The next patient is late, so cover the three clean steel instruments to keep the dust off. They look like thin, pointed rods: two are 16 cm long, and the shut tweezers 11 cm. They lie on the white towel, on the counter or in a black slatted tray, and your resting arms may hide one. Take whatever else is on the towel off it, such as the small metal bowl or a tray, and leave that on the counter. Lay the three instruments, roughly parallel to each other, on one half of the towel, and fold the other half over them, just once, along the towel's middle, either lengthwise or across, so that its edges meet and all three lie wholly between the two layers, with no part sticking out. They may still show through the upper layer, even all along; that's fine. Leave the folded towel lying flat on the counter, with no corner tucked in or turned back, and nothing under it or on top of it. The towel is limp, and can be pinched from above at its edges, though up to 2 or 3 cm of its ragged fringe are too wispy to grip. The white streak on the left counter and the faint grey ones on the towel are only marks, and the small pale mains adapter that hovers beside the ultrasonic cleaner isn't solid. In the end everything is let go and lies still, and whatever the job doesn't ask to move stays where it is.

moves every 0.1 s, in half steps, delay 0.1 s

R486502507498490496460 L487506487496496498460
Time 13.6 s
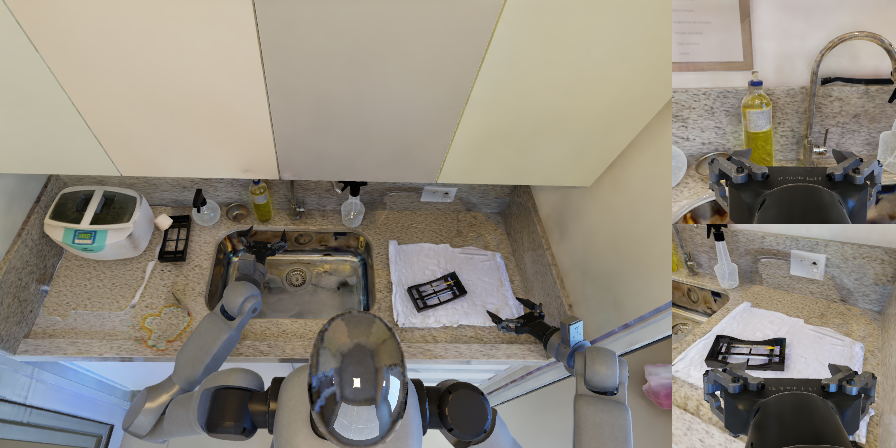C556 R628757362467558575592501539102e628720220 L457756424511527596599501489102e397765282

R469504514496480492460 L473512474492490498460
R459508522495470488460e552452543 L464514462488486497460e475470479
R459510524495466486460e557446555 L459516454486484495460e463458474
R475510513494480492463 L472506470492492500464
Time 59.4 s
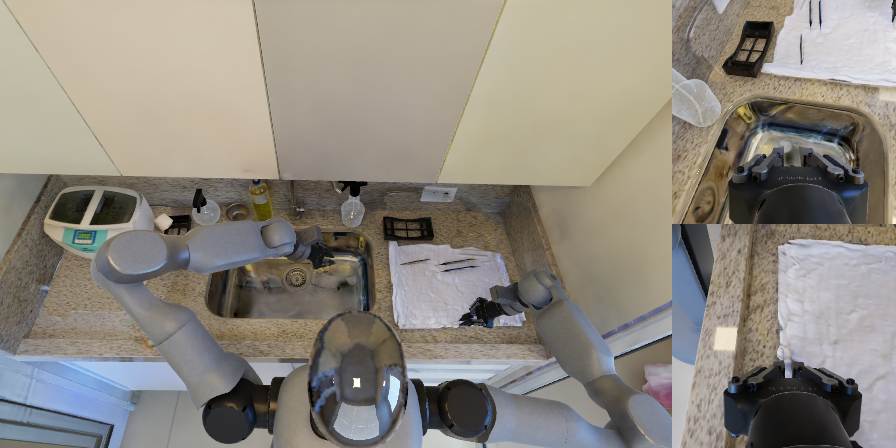C556 R608793357456590500499499600009e656707272 L509768398551582525524514404020e409656336

R500484506 L474494493
R498486506 L480494493
R498490504 L490498495
R498488504 L496500496
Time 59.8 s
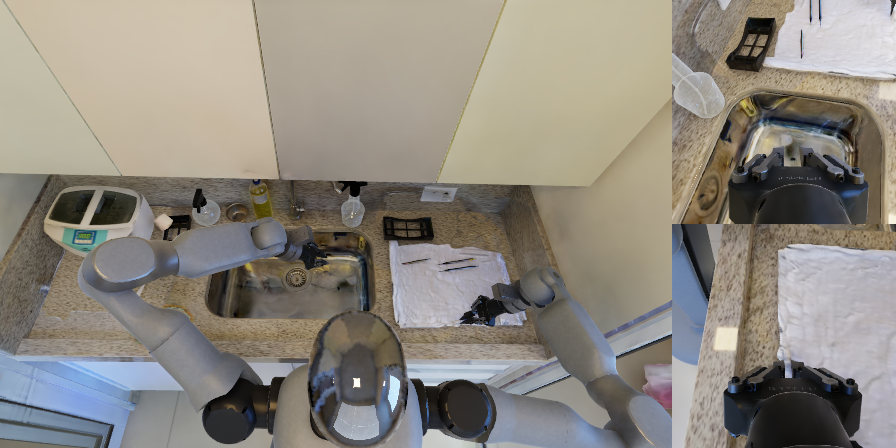C556 R608791358456590501499499600009e656707271 L504767398551582525524514404020e405656332

R498486504
R498486506 Le506490498
R496486504 Le506490498
R496486504
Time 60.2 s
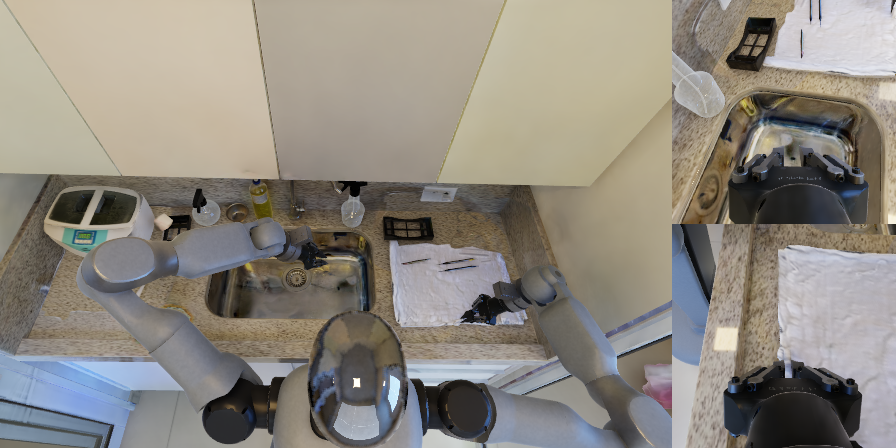C556 R609789358456590501499499600009e656707271 L504767397551582525524514404020e405656331

R496486504
R498488504
R498492504
R498496504
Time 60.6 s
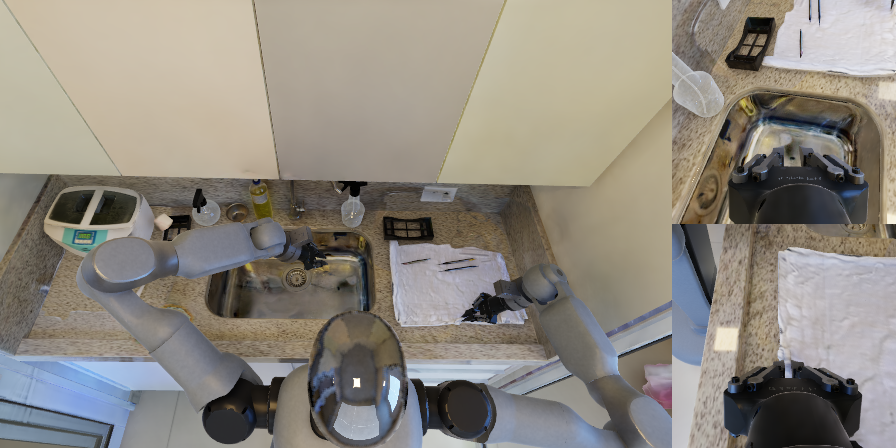C556 R608787358456590501499499600009e656707271 L504767397551582525524514404020e405655331

R498496502
R498496502
hold
hold
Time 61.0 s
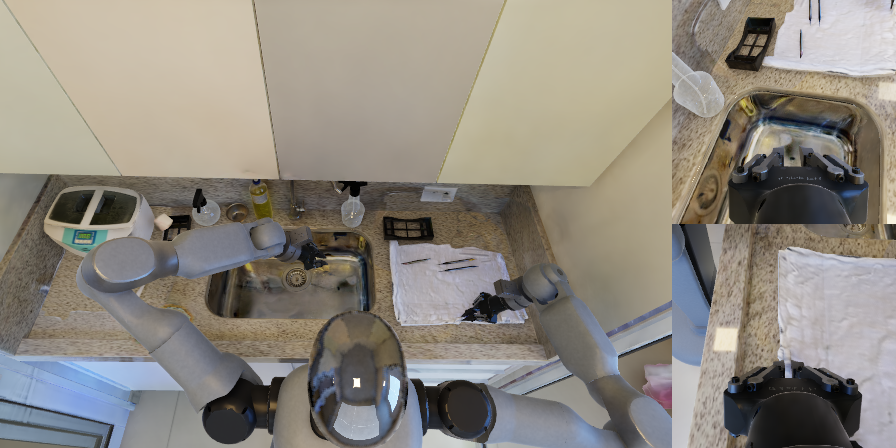C556 R608787359456590501499499600009e656707271 L504767397551582525524514404020e405655331

hold
hold
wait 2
R497474514
R497446526
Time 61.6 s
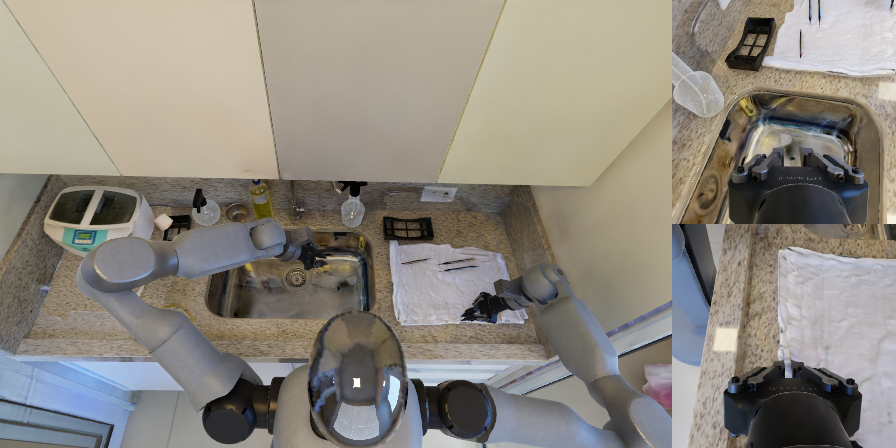C556 R608786359455590500499499600009e656707272 L504767397551582525524514404020e405655331

R499426554506500498491
R502422568512502499491
R501428582516500501491
R503438588516500501491
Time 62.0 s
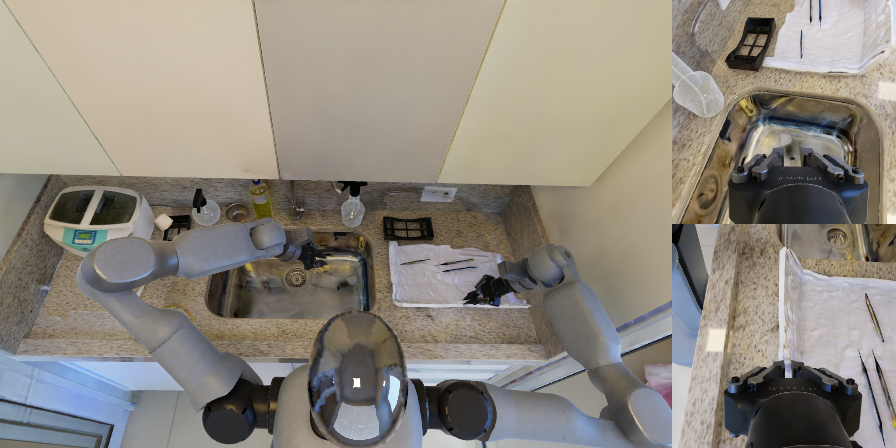C556 R607772369455589505499494600009e657707278 L504767397551582525524514404020e405655331

R503458584514500501491
R502472578512502501491
R502482568510502501491
R502488570512500501491
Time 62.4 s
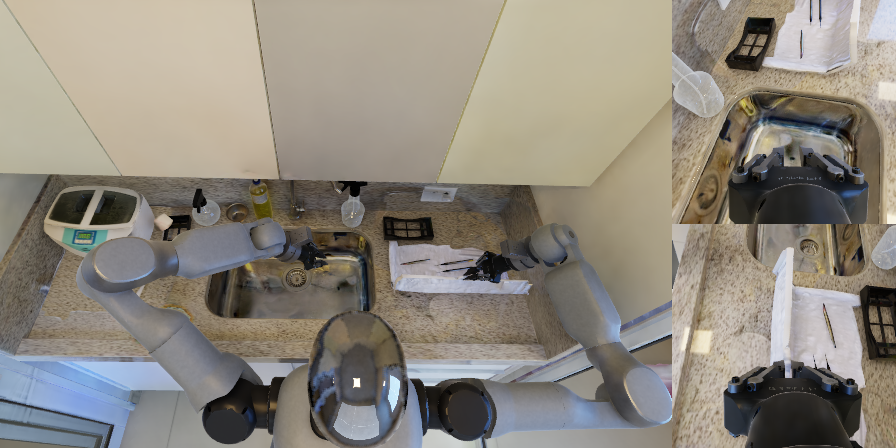C556 R607763385455588513500485599009e657704288 L504767397551582525524514404020e405655331

R504496574512500501491
R502500572510500501491
R502512570506500500491
R502520570504502500491
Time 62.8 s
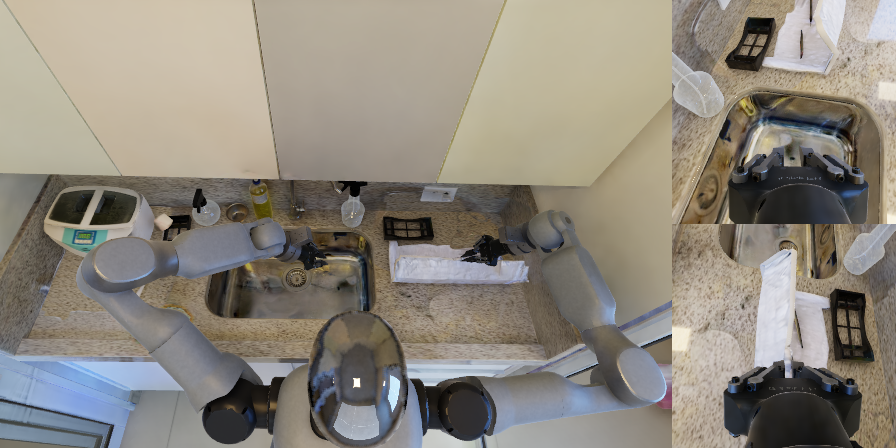C556 R607762400454587520499477597009e656702297 L504767397551582525524514404020e405655331

R502524566
R502532562
R504542562
R505544556496500500491
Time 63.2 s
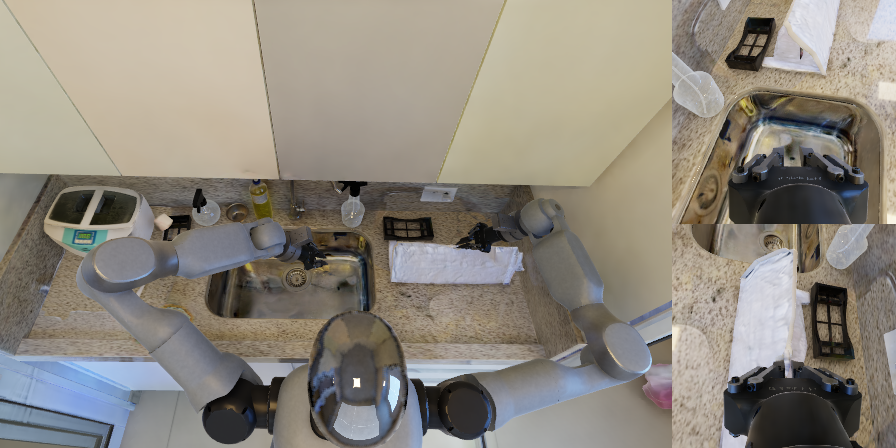C556 R607766413454586522499475597009e653701309 L504767397551582525524514404020e405655331

R505552548488500499491e470486576
R503560546482502499491e461486588
R509560545480502495491
R509534527488502497491
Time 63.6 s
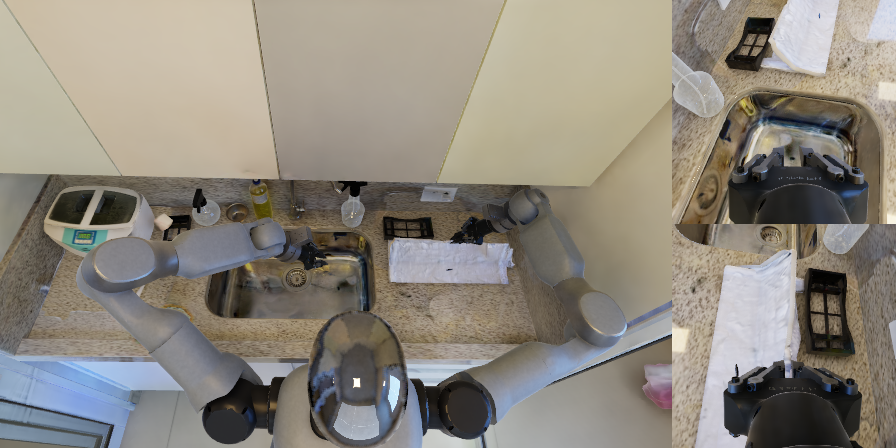C556 R606776423454588514499484599009e647699323 L504767397551582525524514404020e405655331

R507536514490502497491
R507540510490502497491
R501544510488500497491
R504536508490500499491e472494538
